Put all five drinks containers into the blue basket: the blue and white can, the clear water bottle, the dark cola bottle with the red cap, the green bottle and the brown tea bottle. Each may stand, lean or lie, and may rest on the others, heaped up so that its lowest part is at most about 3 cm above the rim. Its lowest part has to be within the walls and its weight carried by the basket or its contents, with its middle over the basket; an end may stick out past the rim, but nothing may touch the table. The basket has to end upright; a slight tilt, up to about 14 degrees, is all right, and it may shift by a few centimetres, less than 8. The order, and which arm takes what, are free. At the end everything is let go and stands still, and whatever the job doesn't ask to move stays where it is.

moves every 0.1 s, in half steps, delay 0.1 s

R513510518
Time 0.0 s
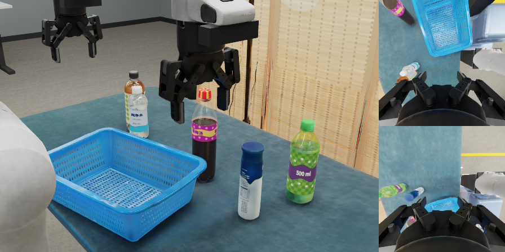C523 R505565414503600500419503441085e410482341 L427566511500600499421500439085e334481439

R525520534
R540532553
R548542567
R554548578
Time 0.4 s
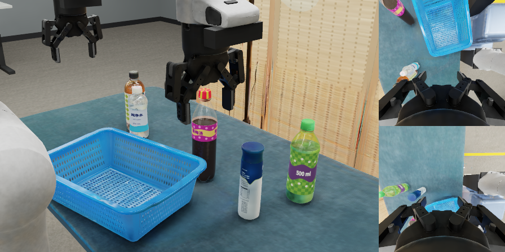C523 R509568418505600501420505440085e414479345 L427566511500600499421500439085e334481439

R555550582497502506500
R555552585498502507500
R555550585498502507500
R557550586498502507500
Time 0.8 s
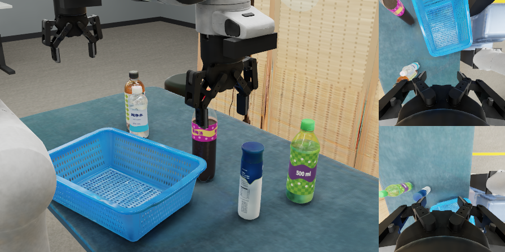C523 R517574428505600500420504440085e426475354 L427566511500600499421500439085e334481439

R554550586498502507500
R554550586500504506500
R551552583
R547550576
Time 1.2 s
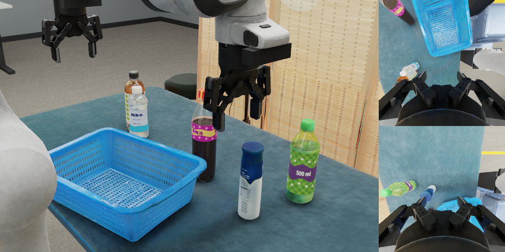C523 R525580438503600500420503440085e438473364 L427566511500600499421500439085e334481439

R543546569
R530534551
R526528544
R522526539498502504500
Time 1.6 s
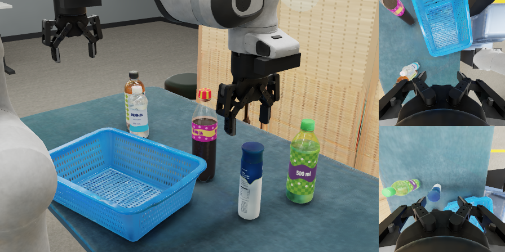C523 R530585445502600500420502440085e447474371 L427566511500600499421500439085e334481439

R517520533
R515522532
R513524529
R510522526
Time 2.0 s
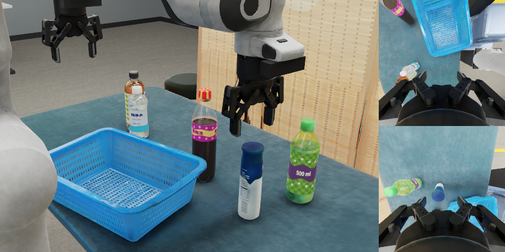C523 R532587448501600500420501440085e451475374 L427566511500600499421500439085e334481439

R510524523
R507524520
R506522516
R504524513
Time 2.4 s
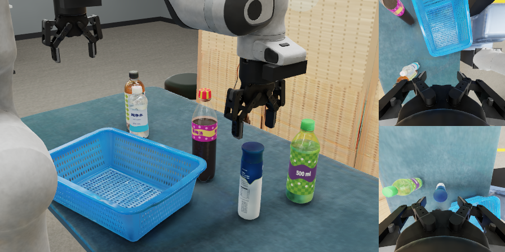C523 R533589450501600500420500440085e453476376 L427566511500600499421500439085e334481439

R502524511
R502520511
R501516510
R501512510
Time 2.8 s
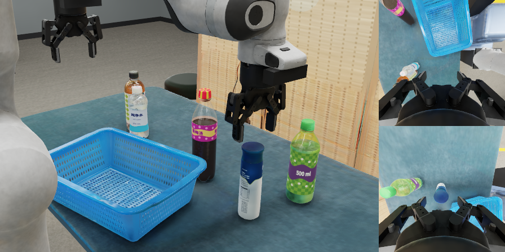C523 R533591450501600500420500440085e454476377 L427566511500600499421500439085e334481439

R501510510
R500508508
R500508508
R500508508
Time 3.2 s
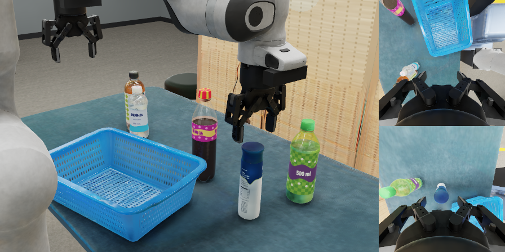C523 R533592451501600500419500441085e455476378 L427566511500600499421500439085e334481439

R501506507
R503504503
hold
hold
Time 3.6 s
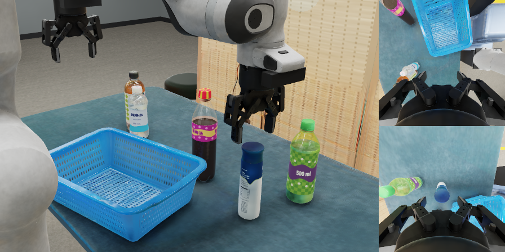C523 R533593452500600500419500441085e455476378 L427566511500600499421500439085e334481439

hold
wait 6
R500526497 L510506520
R499552496 L519510542
R497572497 L531516567
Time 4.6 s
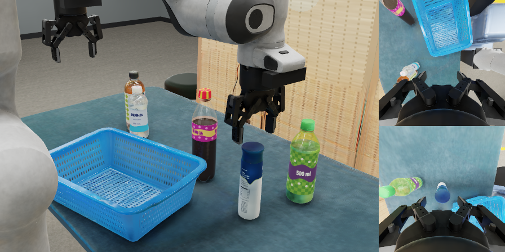C523 R534594452501600500419501441085e457477379 L428566512501600499421501438085e336480441

R496586496 L537522585
R496582496 L539528597
R496574496 L542530603
R499550496500500500460 L543532604
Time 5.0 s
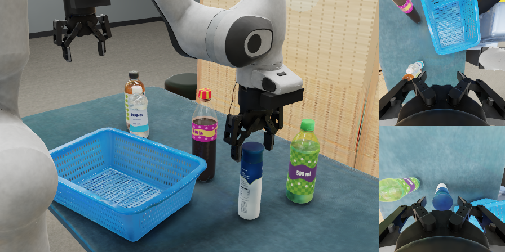C523 R533606452501600499419500441085e461479382 L433568523503600499422502438085e344477447

R499530496500500500460 L543530604
R499510496501500499460 L543530604500504506492
R499500496501500499460 L543528604501504504492
R499496496501500499460 L543530604501502504487
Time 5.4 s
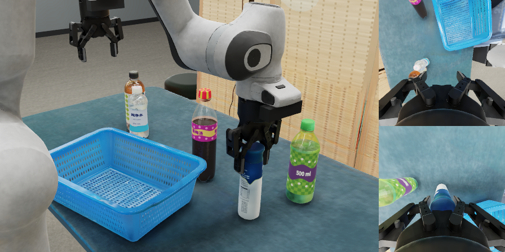C523 R533609452500600499419500441052e463480384 L439572535503600499422501438077e355474457

R497494494500500500460 L543530604501502504494
R497480494500500500460 L542530603501504504488
R497466494500500500460 L543530604501504504494
R497440494500500500460 L542532603501504504488
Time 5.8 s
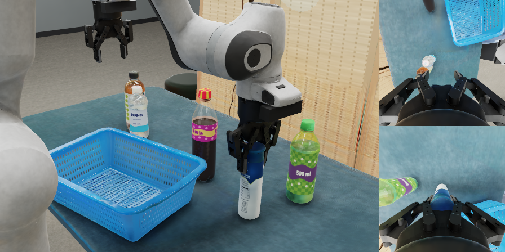C523 R533609452500600499419500441046e462480384 L445574546502600499422501438068e364473466

R497416494 L542532600500502503492
R496422493 L538532592500502503494
R495440494 L535532584
R492464491 L528524561
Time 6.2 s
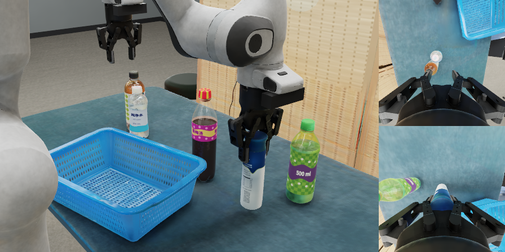C523 R534601452502600500419501441046e460478382 L450578560501600500422501438058e374475475

R490480492 L526524552
R490488492 L523520546
R490488492 L518516538
R493488495 L518518535
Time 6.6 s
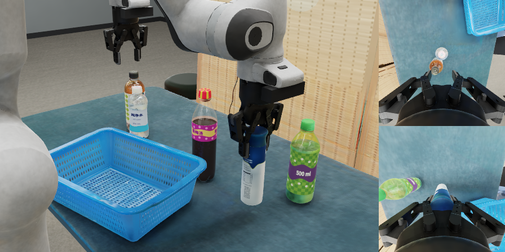C523 R534600452501600499419500441046e458478381 L453580566500600500422500438058e379477480

R494488497 L515520532
R496490498 L514518528
R497494500 L513520526
L513522523
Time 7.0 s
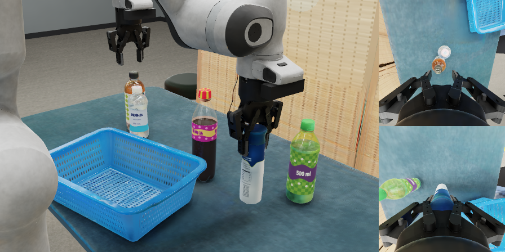C523 R533598451501600499419500441046e458477380 L454582568500600500421500438058e381478482

L512520519
R499504499 L511522515
R499504499 L509524513
R499504499 L508520512
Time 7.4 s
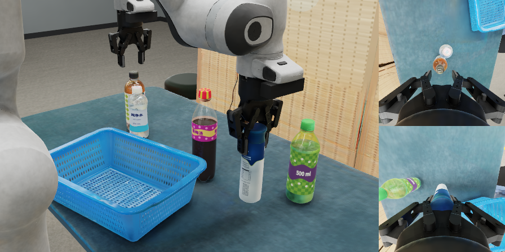C523 R533598452501600499419500441046e457477380 L454584570499600500421500438058e383479484

L507516510
L505510509
L505508509
L505506509
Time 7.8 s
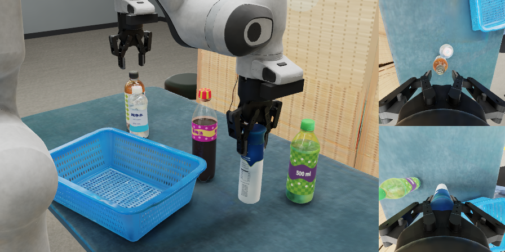C523 R533598451500600499419500441046e457477380 L455585570499600500421499438058e383480484

L505508509
L504506507
L504506504
L503504503
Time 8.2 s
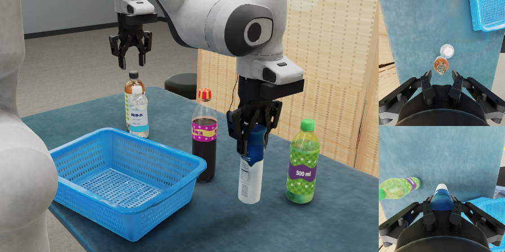C523 R533598451500600499419500441046e457477380 L455586571501600499421500438058e384480485

hold
hold
hold
hold
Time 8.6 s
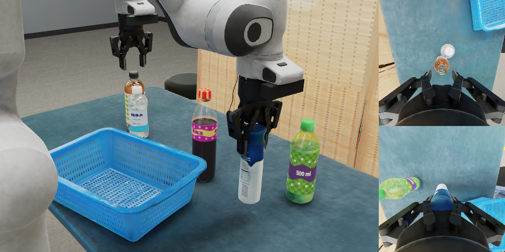C523 R533598451500600499419500441046e457477380 L455586571501600499421500439058e384480486

hold
R501476501 L500514497
R499452501 L500530494
R490424501 L500538494
R479402500 L499542493
R473400500 L496536490
R455404503 L496524490500500500460
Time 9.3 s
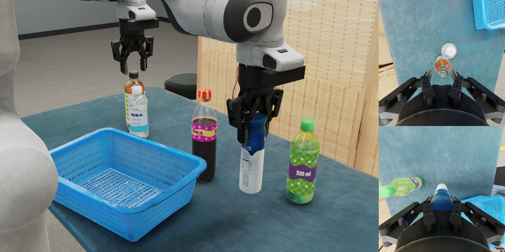C523 R532588451501600500419501441046e452476376 L456591572501600499421500438058e386481487

R440412506 L496514490501500499460
R442434504 L498508489501500499460
R429448505 L496502487501500499460
R419458503 L496500487500500500464
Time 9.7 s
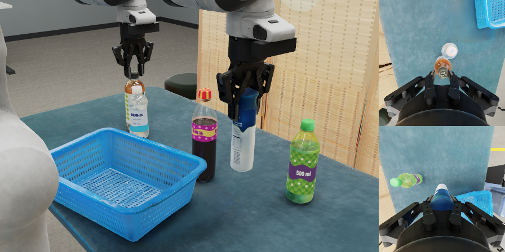C523 R526577452501600501420501439046e445474371 L456593572501600499421500438028e386482488

R406470501 L496498487500500500472
R397476499 L496496487500500500472
R393486498 L496482487500500500472
R391494496 L496468487
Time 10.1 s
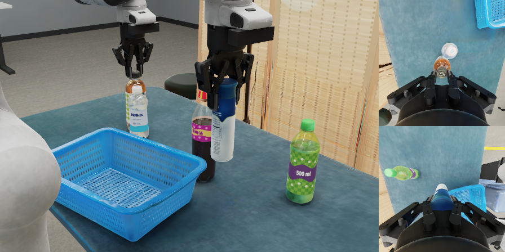C523 R513574454500600501421501439046e439473367 L456593572501600499421500438028e386482488

R393502495497506500490 L496442487
R393508495497506500490 L496416487
R395512495 L495420486
R400514496 L492436485
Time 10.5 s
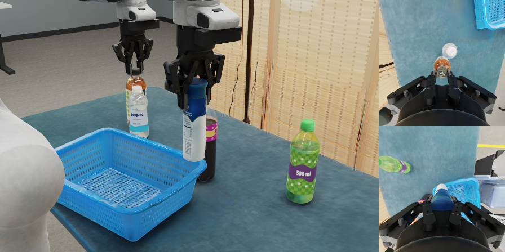C523 R500575455500600500421500439046e433473363 L456589572501600500421501438028e385481487

R401518498 L492458485
R404522501499504496490 L492474485
R406526501500504494490 L492480485
R408528503502504496490 L492480485
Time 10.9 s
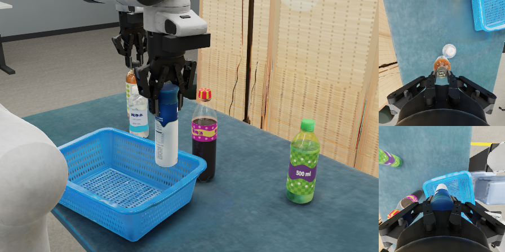C523 R484579455499600498421498439046e428474359 L456585572502600500421501438028e384480485

R409528504502506496490 L493480490
R409528504502506496490 L496482493
R409528504502504496490 L499488496
R409530504502504496490 L499494496
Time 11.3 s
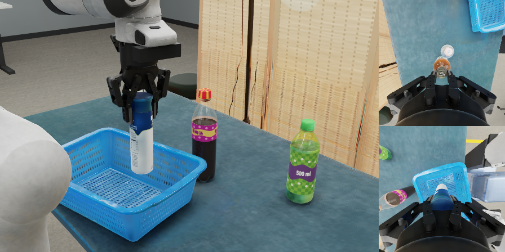C523 R471584456499600498421499439046e424475356 L455582571502600499421501438028e383479484

R412532504502504496490
R413536506502504496490 L499504499
R420544505503504497490 L499504501
R429552505 L499504501
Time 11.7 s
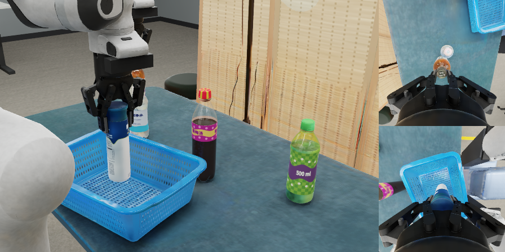C523 R458590457500600499421499439046e423475356 L455581570501600499421501439028e382479484

R447558504 L499504501
R462562505 L499504501
R476560506 L499504501
R484558506 L500504500
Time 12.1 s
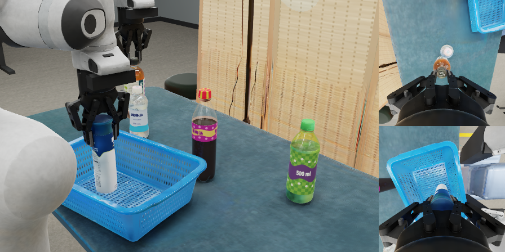C523 R452598456501600500421501439046e423475357 L455581570501600499421500438028e382479484

R488552508 L500504500
R490546509 L500504500
R490530509 L500504500
R492526510
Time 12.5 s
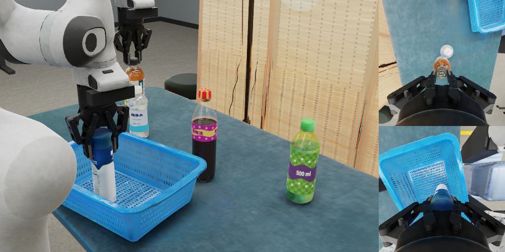C523 R452605456500600500420500440046e426474362 L455582570501600499421500438028e382479484

R492522510
R494518508
R495520507
R497520506
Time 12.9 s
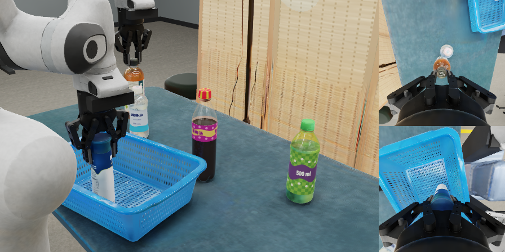C523 R451607456500600500420500440046e428474364 L455582570500600499421500438028e383479484

R498520507
R500518506
R500512506
R500510506
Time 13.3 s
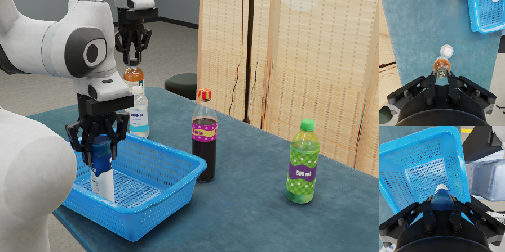C523 R451608457499600500420500440046e428474365 L455582570500600499421500438028e383479484

R500508503497502497536
R500506503497502497536
R500506503497502497536
R500506503497502497527
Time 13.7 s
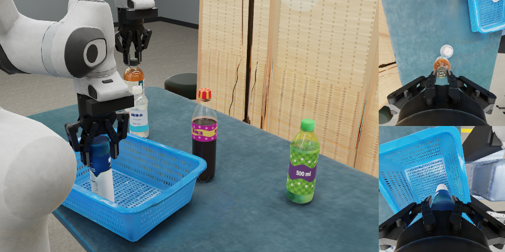C523 R451608457499600500420500440059e428474365 L455582570500600499421500438028e383479484

R500506503497502497518
R500506503497502497509
R500506503
R498506504
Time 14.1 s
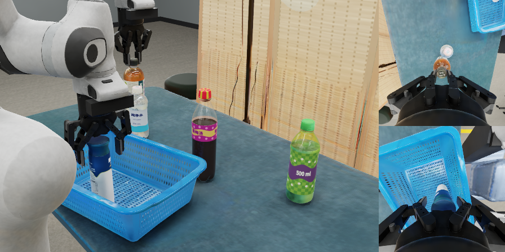C523 R451608456501600500420500441082e428474366 L455582570500600499421500438028e383479484

R498504504
R498502504
R500502503
hold
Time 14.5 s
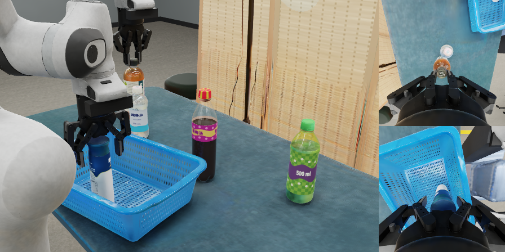C523 R451609457501600499419500441082e429474367 L455582570500600499421500438028e383479484

hold
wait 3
R500474500 L500472500
R500450500 L500444500
R500410497 L500402500
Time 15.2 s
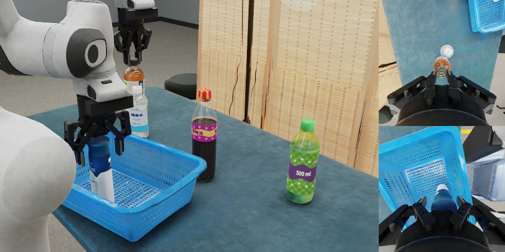C523 R451608458501600500419500441082e428474365 L455581570501600500421501438028e382479483

R499378493 L499368499
R515368492 L497344497
R527372491 L496336498
R539406489 L496352498
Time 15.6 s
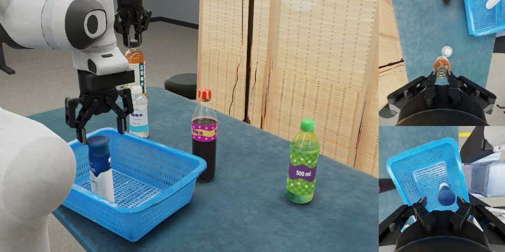C523 R454592459502600499419502442082e424475358 L456562570503600501421503439028e378477480

R546438488 L496370498
R552462488 L497388500
R536480489497496503500 L499426501497500506490
R541484492496496504500 L496430487497500506490
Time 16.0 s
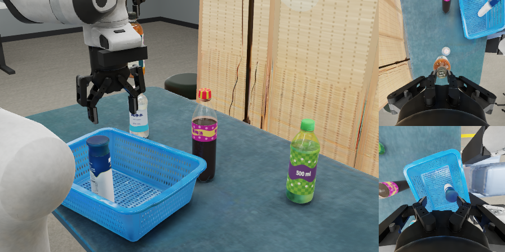C523 R462584459503600501418503443082e422475354 L455544570503600501421503438028e376476478

R548484494496494504500 L496430471497500506490
R545484497497494506500 L495432464497500506490
R561484499497496506500 L491444443
R571486501497496506500 L488460424
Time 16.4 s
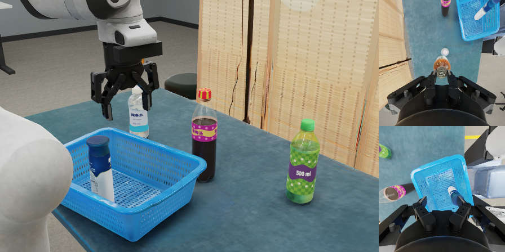C523 R470582459503600501418504443082e424475356 L456536566503600501421503438028e374475475

R581486503495494507500 L485482409
R586488506495494507500 L480502397
R587490507495494507495 L474516391
R586492508495494507495 L471524394
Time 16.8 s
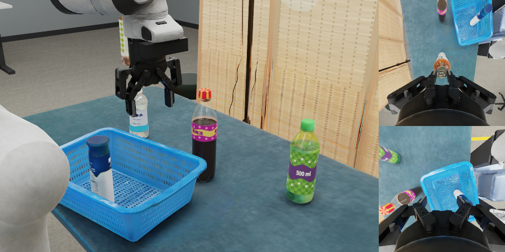C523 R481581460504600501418504443081e427474360 L456535556502600501421502438028e370474471

R586494508495494507494 L471530397
R586494508495496507500 L475532401
R586494508495496507494 L476536405
R586494508497494506500 L479538406
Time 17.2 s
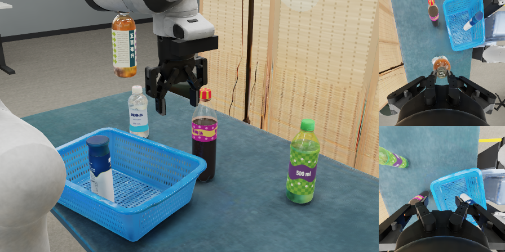C523 R497580461503600501418503443072e435473367 L454540539500600499421499438028e362473462

R586496508497494506494 L481538407
R586496508497494506500 L481538407
R587496510497494506494 L481540407
R587496510495494507500 L482540408
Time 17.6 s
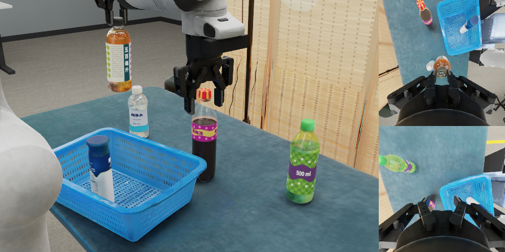C523 R511580463503600501418504443065e442474372 L452546526499600500421499439028e355474456

R589498511495494507494 L483542407
R589498511495494507500 L485542406
R589498511497494506500 L488542403497500494490
R589498511497494506500 L488542403495500494490
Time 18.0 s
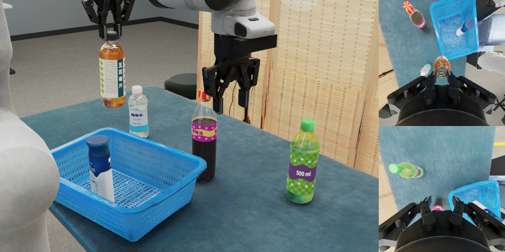C523 R525580464503600501418503443058e451476377 L449553513498600502421500439028e349475450

R589498511497494506500 L489542405495498494490
R588498514496494504500 L489542405495498494490
R588498514496494504500 L490542406497498494490
R588498514497494506500 L490542406497498494490
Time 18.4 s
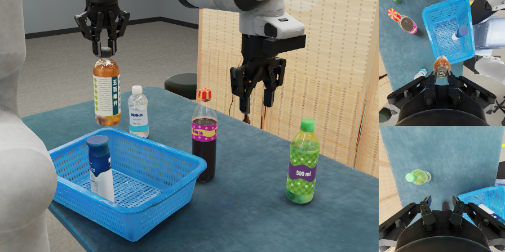C523 R539580465503600501418503443058e459478382 L448560500498600501421499439028e343477446

R588498514497496506500 L490548412497498494490
R587500513497496506500 L491556419495498494490
R580500514497494506500 L494568443495498494490
R572502513497494506500 L496578466496498496490
